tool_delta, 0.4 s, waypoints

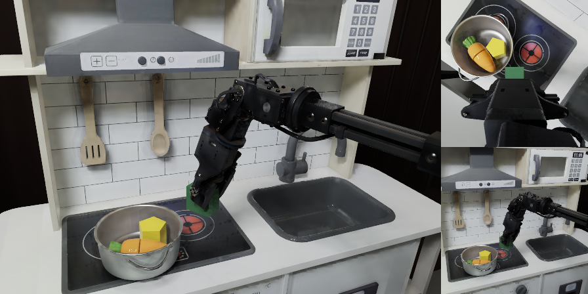R -6 249 439, -27 94 19, 55 -1 84, 26. Camera 351, 2 38 93, 100 -4 0

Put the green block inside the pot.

R535480501490503527474
